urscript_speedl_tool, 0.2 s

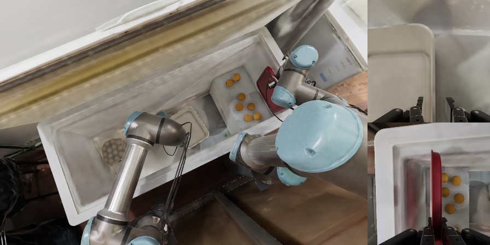R 434 883 348, 17 98 9, -89 19 -41, 12. L -46 1477 186, 30 92 -23, -84 14 -53, 37. Camera 1551, 0 98 19, 100 0 0

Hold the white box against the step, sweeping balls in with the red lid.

speedl(in_tool([0.000, 0.000, 0.000, 0.00, 0.00, 0.00]), a=5) # right
rq_move(255) # right
speedl(in_tool([-0.001, 0.000, -0.004, 0.00, 0.00, 0.00]), a=5) # left
rq_move(149) # left
